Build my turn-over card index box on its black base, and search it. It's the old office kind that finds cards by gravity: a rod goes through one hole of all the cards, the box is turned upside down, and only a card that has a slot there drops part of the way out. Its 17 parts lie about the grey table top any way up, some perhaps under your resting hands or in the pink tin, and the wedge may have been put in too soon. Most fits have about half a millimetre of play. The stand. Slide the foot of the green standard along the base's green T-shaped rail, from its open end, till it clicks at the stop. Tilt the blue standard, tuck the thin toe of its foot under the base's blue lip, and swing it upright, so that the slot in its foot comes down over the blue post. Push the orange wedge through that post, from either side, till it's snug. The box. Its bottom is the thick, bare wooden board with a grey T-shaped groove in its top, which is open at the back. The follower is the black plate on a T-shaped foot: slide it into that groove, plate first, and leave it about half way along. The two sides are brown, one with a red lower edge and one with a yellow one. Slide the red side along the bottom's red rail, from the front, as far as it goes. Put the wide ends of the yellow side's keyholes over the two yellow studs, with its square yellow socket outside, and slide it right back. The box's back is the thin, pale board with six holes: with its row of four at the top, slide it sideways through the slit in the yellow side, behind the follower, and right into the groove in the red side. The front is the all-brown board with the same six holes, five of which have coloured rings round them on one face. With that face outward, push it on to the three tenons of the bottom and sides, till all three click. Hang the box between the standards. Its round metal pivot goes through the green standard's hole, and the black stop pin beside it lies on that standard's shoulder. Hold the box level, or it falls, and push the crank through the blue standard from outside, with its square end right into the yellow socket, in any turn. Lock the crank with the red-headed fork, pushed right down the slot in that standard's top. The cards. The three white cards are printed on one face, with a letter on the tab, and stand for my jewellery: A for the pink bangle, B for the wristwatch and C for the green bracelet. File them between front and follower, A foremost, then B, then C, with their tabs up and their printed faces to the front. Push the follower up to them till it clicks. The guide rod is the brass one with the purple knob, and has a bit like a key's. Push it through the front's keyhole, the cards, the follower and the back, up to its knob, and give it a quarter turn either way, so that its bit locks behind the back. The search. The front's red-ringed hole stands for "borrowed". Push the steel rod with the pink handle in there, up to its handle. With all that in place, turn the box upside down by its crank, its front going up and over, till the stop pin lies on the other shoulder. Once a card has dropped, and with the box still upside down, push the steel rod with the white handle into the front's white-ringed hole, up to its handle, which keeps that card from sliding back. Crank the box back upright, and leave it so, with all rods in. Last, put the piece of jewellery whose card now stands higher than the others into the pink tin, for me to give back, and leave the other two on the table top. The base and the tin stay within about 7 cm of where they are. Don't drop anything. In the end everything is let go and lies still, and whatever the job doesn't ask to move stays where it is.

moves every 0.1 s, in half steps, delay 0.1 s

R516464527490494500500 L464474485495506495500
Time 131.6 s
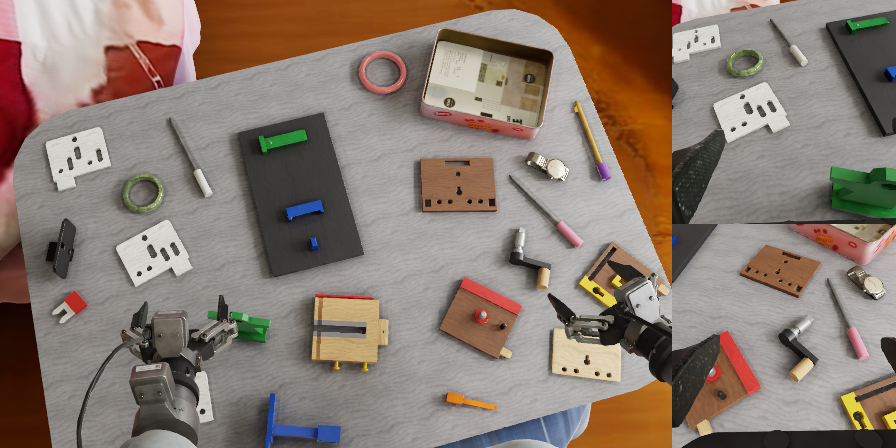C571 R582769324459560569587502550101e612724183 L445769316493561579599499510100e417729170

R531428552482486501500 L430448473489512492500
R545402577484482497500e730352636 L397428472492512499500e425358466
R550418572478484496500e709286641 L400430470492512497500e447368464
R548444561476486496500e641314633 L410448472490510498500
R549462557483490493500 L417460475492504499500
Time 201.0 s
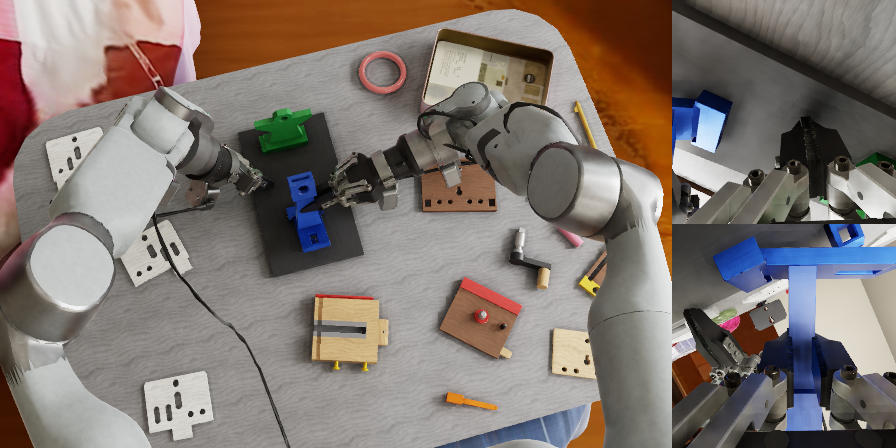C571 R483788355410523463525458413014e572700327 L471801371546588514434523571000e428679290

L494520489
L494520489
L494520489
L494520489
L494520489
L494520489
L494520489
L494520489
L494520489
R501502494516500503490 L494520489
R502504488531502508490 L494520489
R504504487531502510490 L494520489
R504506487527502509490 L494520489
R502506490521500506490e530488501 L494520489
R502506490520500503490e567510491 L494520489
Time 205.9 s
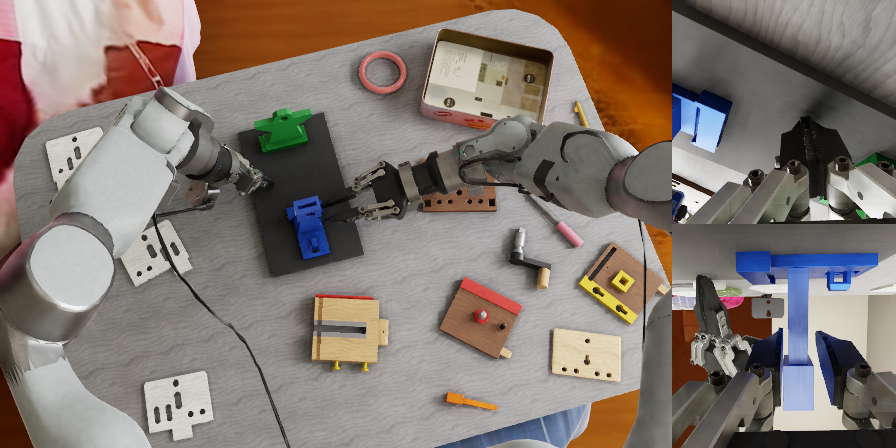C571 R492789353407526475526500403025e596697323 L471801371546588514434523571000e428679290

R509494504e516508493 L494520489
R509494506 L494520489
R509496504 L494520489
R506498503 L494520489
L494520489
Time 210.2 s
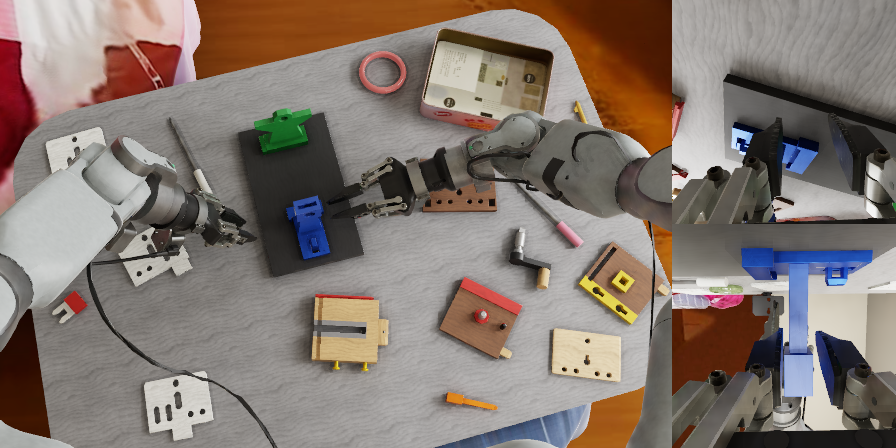C571 R495787354407526475526500404025e599698322 L464793347551585510448521583030e411665277

L511498427505516495500e480474474
L509496447503510496500e490478486
L517496452505510497500
L526496444507512495500
L533498431505514495500
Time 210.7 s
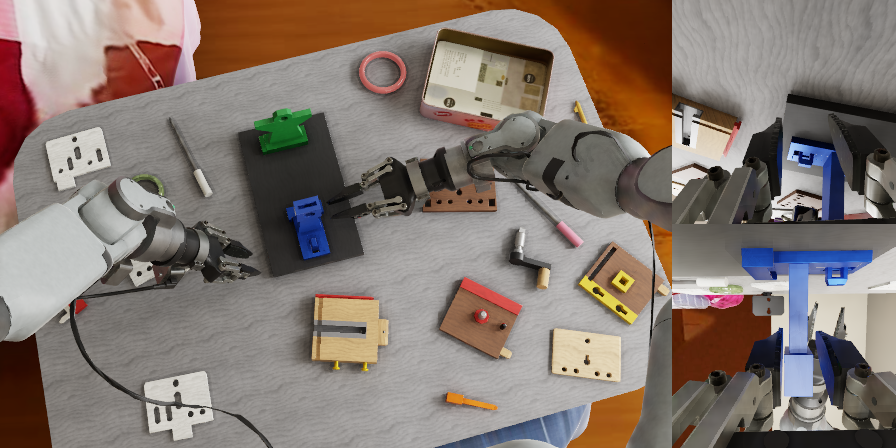C571 R495787354407526475526500404025e599698322 L467793333555583508459519589030e407661272

L524496454503510496500
L532494459503510494500
L541494454507514495500
L547498441505514495500e502486498
L536496460503510494500e506488503
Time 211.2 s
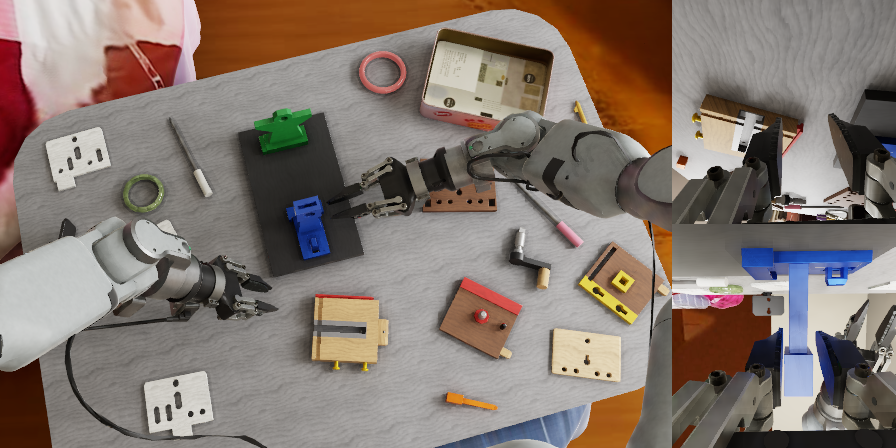C571 R495787354407526475526500404025e599698322 L474793321558581505469516594030e404659269

L537496462503512496500
L548496460507514495500
L561496452505514493500
L543498465503510496500
L546498468503510496500
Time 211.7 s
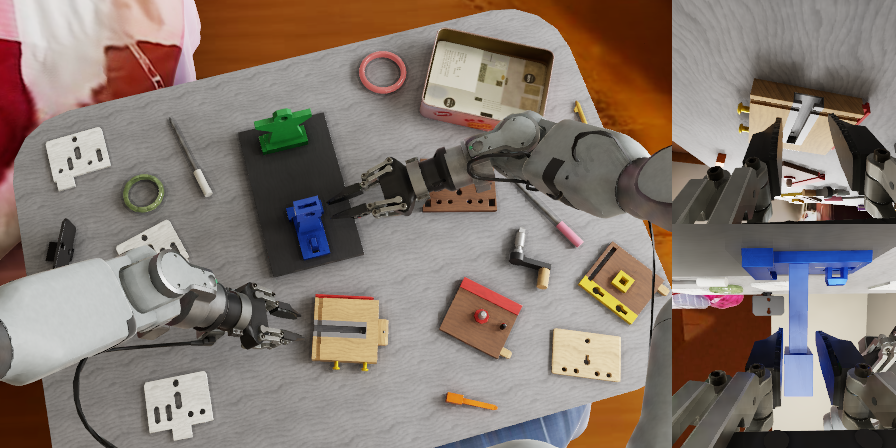C571 R495787354407526475526500404025e599698322 L485793310562579502480513597030e405658270

L559496466505514495500
L570496458505516493500
L548498470503510494500
L550498472503510494500
L560498472507514495500
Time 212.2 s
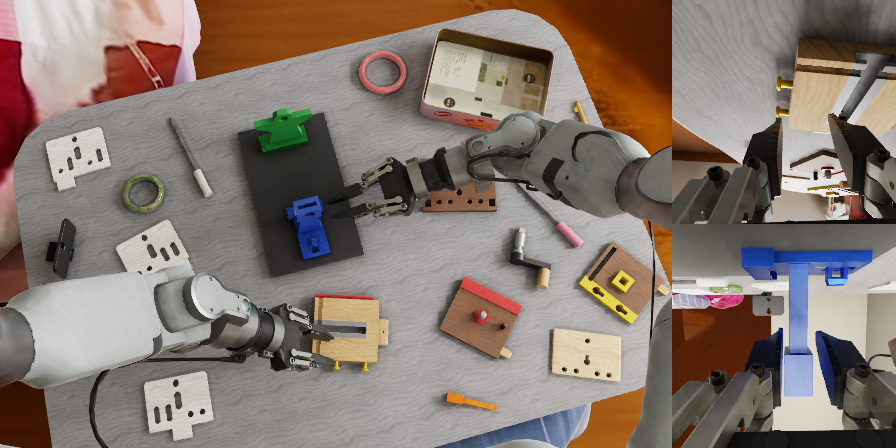C571 R495787354407526475526500404025e599698322 L497793301564577497491511599030e408660273

L573496464505516493500e533504532
L551496475503510494500e526502525
L549498476503510496500
L561498474505512495500
L575496469505516493500
